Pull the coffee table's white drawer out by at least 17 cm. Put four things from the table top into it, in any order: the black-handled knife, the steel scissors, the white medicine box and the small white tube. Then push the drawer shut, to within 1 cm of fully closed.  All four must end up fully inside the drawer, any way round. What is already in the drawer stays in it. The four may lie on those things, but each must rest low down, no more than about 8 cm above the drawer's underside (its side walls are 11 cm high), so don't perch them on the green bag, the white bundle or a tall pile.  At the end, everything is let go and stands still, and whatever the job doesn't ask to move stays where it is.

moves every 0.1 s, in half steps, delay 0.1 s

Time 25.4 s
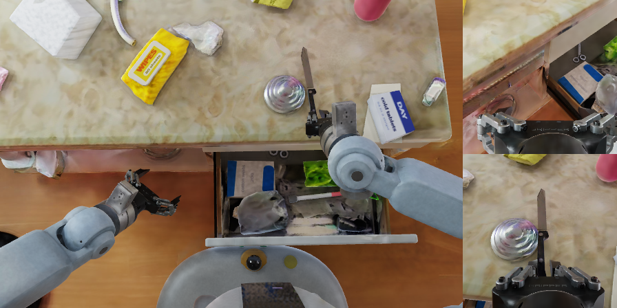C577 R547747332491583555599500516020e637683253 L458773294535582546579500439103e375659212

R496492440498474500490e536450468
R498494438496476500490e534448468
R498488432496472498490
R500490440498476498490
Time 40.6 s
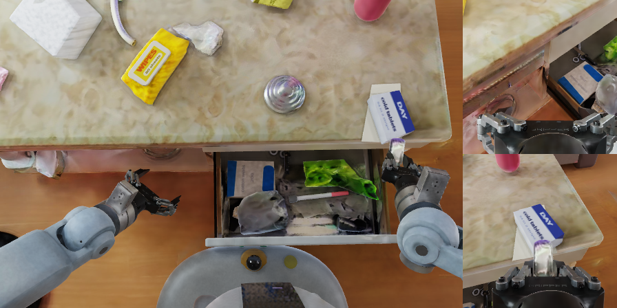C577 R591743309513576564598500480031e654654219 L458773295535582546579500439103e375659212

R447560481
R469542486e490568507
R467544488e486570501
R465550490
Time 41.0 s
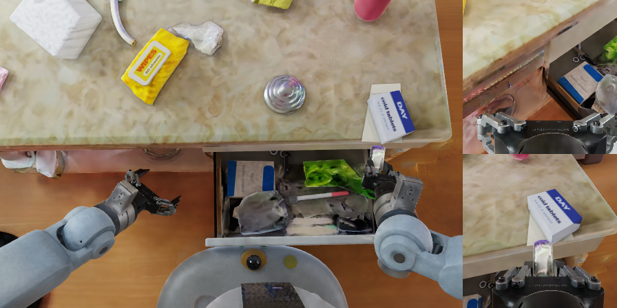C577 R583751306512576564598500481031e652667222 L458773295535582546579500439103e375659212

R453562485498498500490
R471544490
R471544490
R462550492500498500490
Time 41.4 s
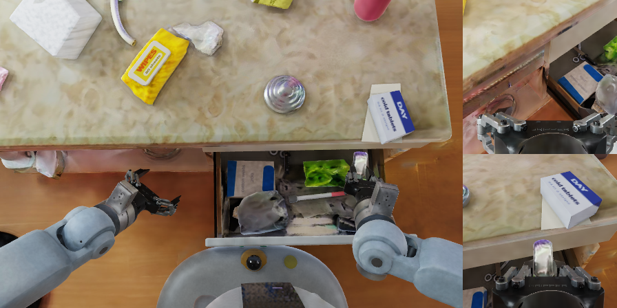C577 R575761305512576564598500482031e647682224 L458773295535582546579500439103e375659212

R451562483
R473544488e475550490
R471544490498498500490e473552486
R464550492
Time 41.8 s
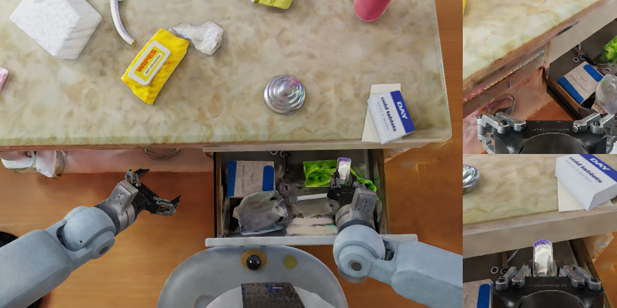C577 R568770302510576564599500484031e642692224 L458773295535582546579500439103e375659212

R453560487
R471544490
R470544494498498500490
R462548500
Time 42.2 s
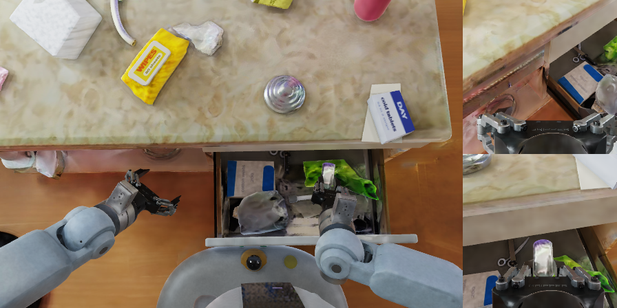C577 R560779301509577563599501485031e635702223 L458773295535582546579500439103e375659212

R450558499e449560483
R468540502e461544478
R469540508500496500490
R461542522502490498490
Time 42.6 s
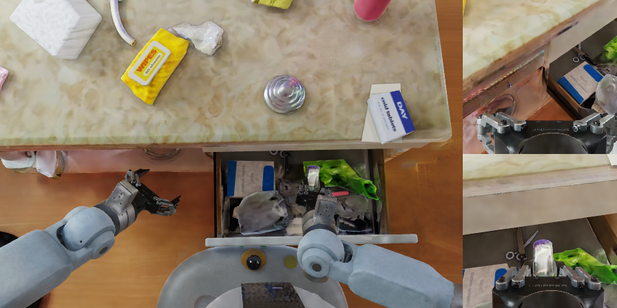C577 R552788301508577563599501486031e627711221 L458773295535582546579500439103e375659212

R461540520502490498490
R462536528504490500490e466528500
R456536537504488500490e462530502
R464534530502492500490
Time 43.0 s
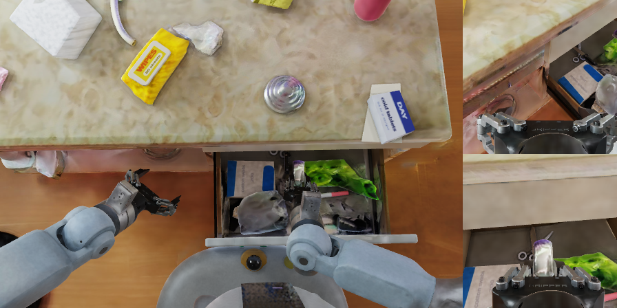C577 R543795306503575566600501494031e621716223 L458773295535582546579500439103e375659212

R466532534504492498490
R459532542504490498490
R462528538502490498490
R465528540504490498490
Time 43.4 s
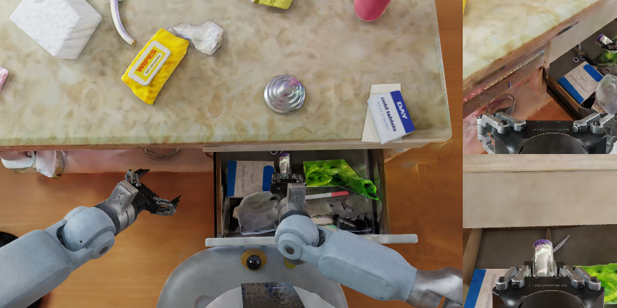C577 R533802314498574567600501502031e614721227 L458773295535582546579500439103e375659212

R459532542504488500490
R464530536504490500490
R466530538504492498490e463518514
R457534541504490498490e457520515
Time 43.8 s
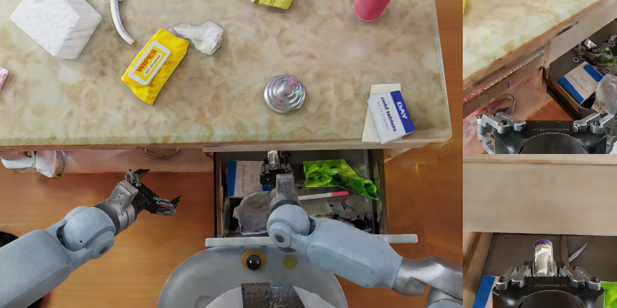C577 R526807320493572569600501509031e609723231 L458773295535582546579500439103e375659212

R464528536502490500490
R469530540504490498490
R461534542504490498490
R462528536504492500490
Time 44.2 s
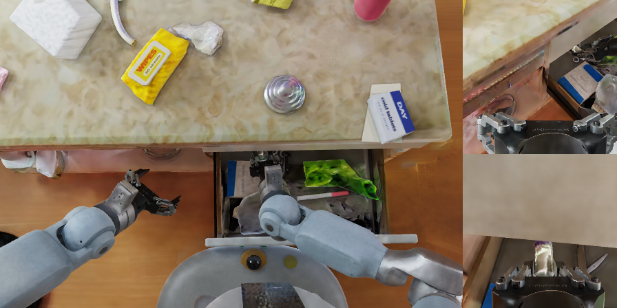C577 R516814328487571570598501517031e600726235 L458773295535582546579500439103e375659212

R468534534504490498490
R464546534504488498490
R472538526502490498490
R483542519
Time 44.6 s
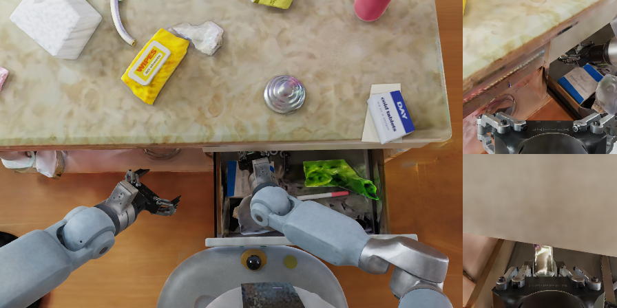C577 R508821334482569570597501525031e591728240 L458773295535582546579500439103e375659212

R481550515e448514503
R478554507e444514501
R490554501
R502544502
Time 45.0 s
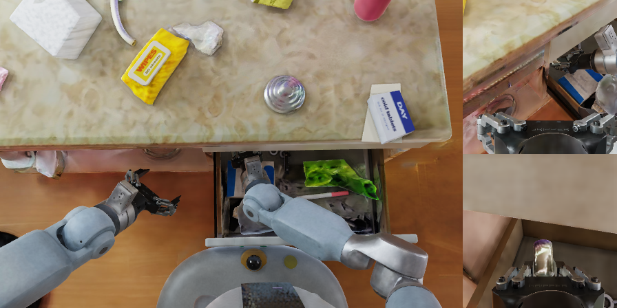C577 R504830336482569570597501525031e583730241 L458773295535582546579500439103e375659212

R502532502
R506518504502500500514
R502506502500500500514
R500500500500500500513
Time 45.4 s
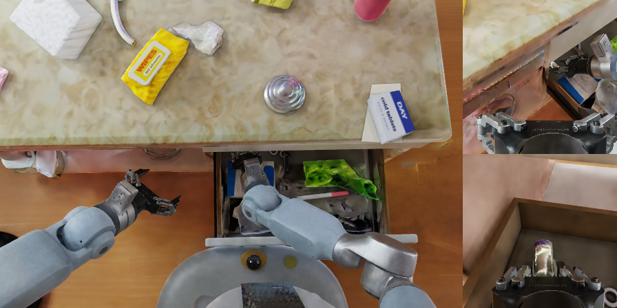C577 R504834336482569570597500525039e580730242 L458773295535582546579500439103e375659212

R498498500500500500505
hold
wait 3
R504484500
R510468499
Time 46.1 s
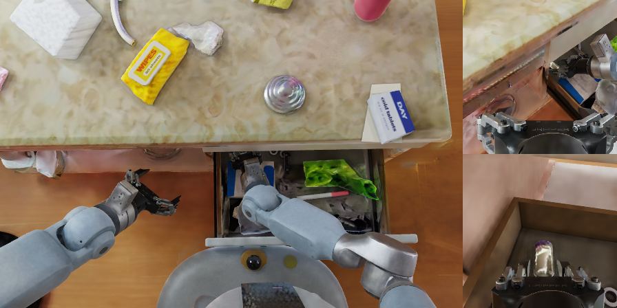C577 R504833336482569570597500525044e582730241 L458773295535582546579500439103e375659212

R518444497
R520428493
R508448495
R496478498
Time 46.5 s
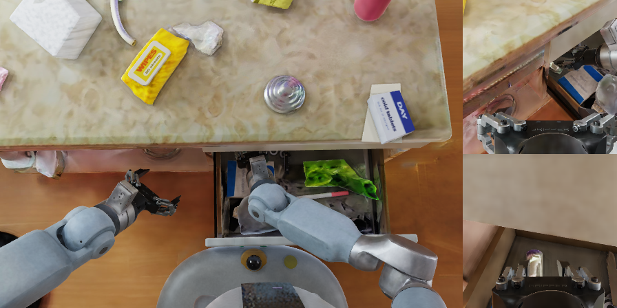C577 R508822336482569571597500525044e589729241 L458773295535582546579500439103e375659212

R496500496
R502504496
R502502498
R502502498
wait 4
R509484483
R520466465
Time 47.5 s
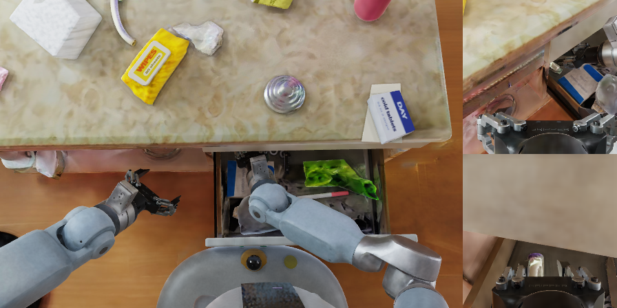C577 R509821334482569570597500525044e594728239 L458773295535582546579500439103e375659212

R543446447500500500506
R556432439500498502506
R564428438500498502510
R560426438500498502507e586464443
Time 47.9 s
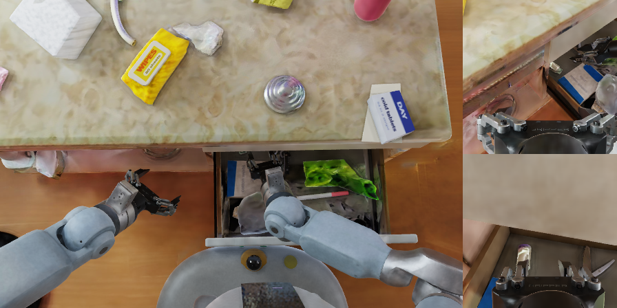C577 R521810323483569570597499525051e608723231 L458773295535582546579500439103e375659212

R558422439498498502509e582460441
R564420444498500502506
R565412460500500502509
R564412466500498502507
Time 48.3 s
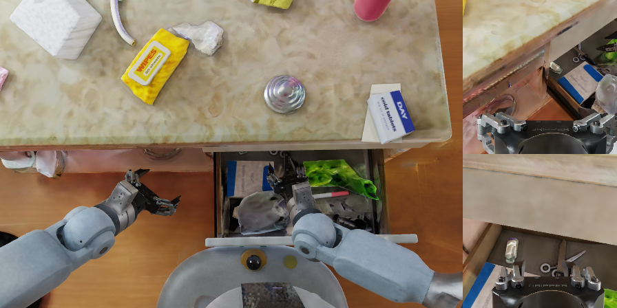C577 R533798313482570569597500526059e624714223 L458773295535582546579500439103e375659212

R565406482500498502510
R565402490500498502507
R562398500502498500509e562418476
R562400502502498500506e556412475
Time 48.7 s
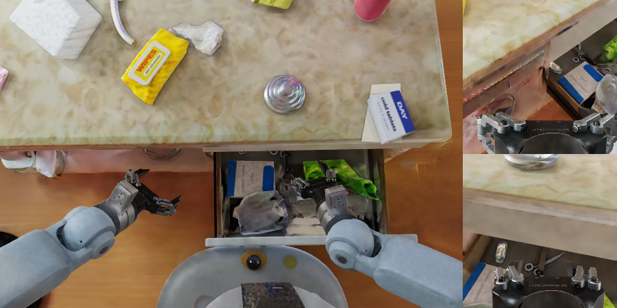C577 R550778309482571568596500527071e640695219 L458773295535582546579500439103e375659212

R562402504500498502509
R564400506500498500506
R566400508502498500509
R566402506502498500506
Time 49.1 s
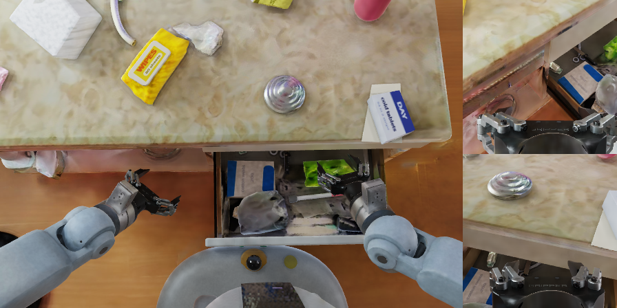C577 R563759310480572567596501527080e650671217 L458773295535582546579500439103e375659212

R575414515500498498510
R581422523500498498507
R580442533502500498510
R572462535502500498507
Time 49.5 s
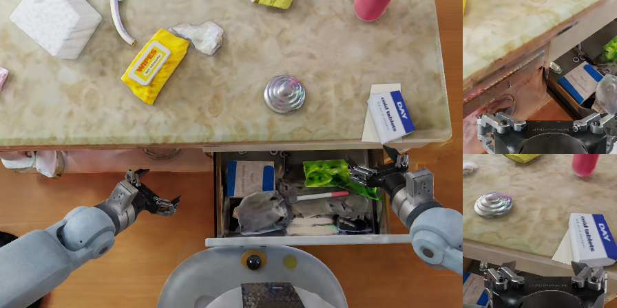C577 R579744313480572566596501528090e654642217 L458773295535582546579500439103e375659212

R564476532500500498505
R548482527e490448505
R539490524502500498506e494466508
R535500520500500500505
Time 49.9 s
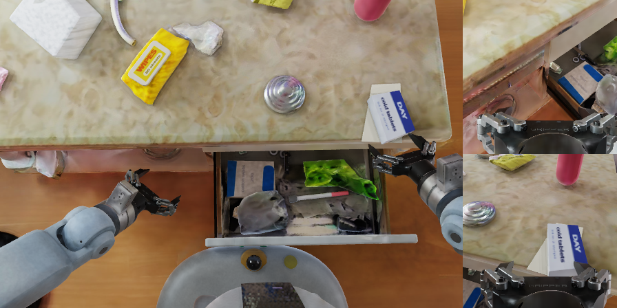C577 R587741317480572566596500529096e653630217 L458773295535582546579500439103e375659212

R537500520
R531496520
R525496518
R521496515
